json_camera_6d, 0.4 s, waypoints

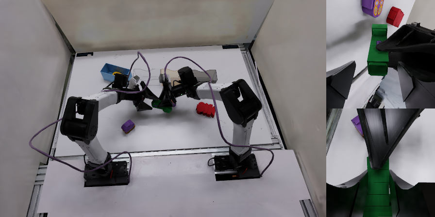R -19 -30 962, -93 31 19, -13 -77 62, 32. L -54 -30 961, 82 6 57, 48 -62 -62, 72. Camera 936, -2 -48 -88
{"right": {"position": [-0.019, -0.030, 0.962], "rotation": [-0.341, -0.553, -0.760, -0.133, -0.772, 0.621], "gripper": 0.032}, "left": {"position": [-0.054, -0.030, 0.961], "rotation": [-0.314, -0.780, 0.541, 0.479, -0.622, -0.620], "gripper": 0.072}}

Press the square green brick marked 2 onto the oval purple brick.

{"right": {"position": [-0.019, -0.030, 0.962], "rotation": [-0.341, -0.553, -0.760, -0.133, -0.772, 0.621], "gripper": 0.016}, "left": {"position": [-0.053, -0.032, 0.963], "rotation": [-0.321, -0.784, 0.532, 0.478, -0.619, -0.623], "gripper": 0.072}}
